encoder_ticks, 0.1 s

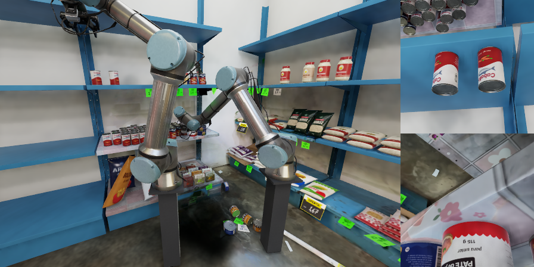R joints 133 -53 95 -159 -137 55, 570 132 459, 72 -33 -61, 41 91 0, 77. L joints 160 -105 70 -94 -137 43, 199 656 1051, 84 14 -53, -17 99 0, 66. Camera -771 231 794, 96 -12 -26, -13 -99 -1
3556,1440,3134,239,492,2674,77,3867,849,2850,982,484,2533,66

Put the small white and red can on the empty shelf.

3547,1462,3117,242,482,2686,77,3867,849,2850,982,484,2533,66
